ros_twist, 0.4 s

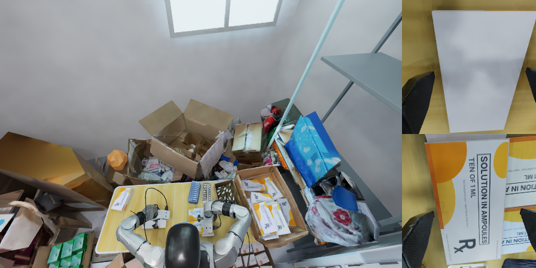R 199 -84 51, -11 9 -99, 7 99 8, 81. L 234 226 21, -7 -1 -100, -100 4 7, 81. Camera -49 -63 1125, 67 -3 -74, -7 -100 -3

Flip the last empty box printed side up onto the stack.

right_twist: {linear: {x: 0.001, y: 0.015, z: 0.023}, angular: {x: 0.20, y: 0.20, z: -0.17}}
right_gripper: {position: 0.082}
left_twist: {linear: {x: 0.005, y: 0.002, z: -0.012}, angular: {x: -0.01, y: -0.14, z: 0.01}}
left_gripper: {position: 0.080}
